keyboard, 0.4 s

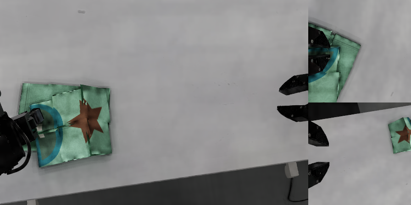R 279 996 277, -56 82 11, 20 0 98, 31. L -284 1093 265, 1 88 47, 94 -17 31, 13. Camera 1161, 0 96 26, 100 0 0

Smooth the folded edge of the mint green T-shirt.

L> d1 x13
